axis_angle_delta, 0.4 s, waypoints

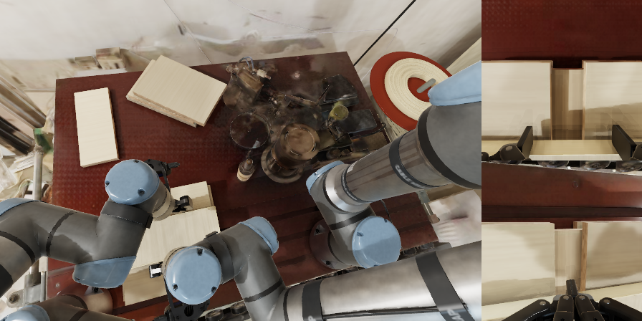R 64 109 74, 4 24 -97, -1 97 24, 1. L 196 111 61, -5 0 -100, 0 -100 0, 86. Camera 88 0 747, 31 -18 -93, -23 -97 11

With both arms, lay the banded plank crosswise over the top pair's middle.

right position: 0.0 0.3 -0.4; rotation: 0.25 -0.63 -0.73 1.0; gripper: 0.0
left position: 0.0 0.1 -0.6; rotation: 0.15 0.92 -0.36 0.9; gripper: 8.7
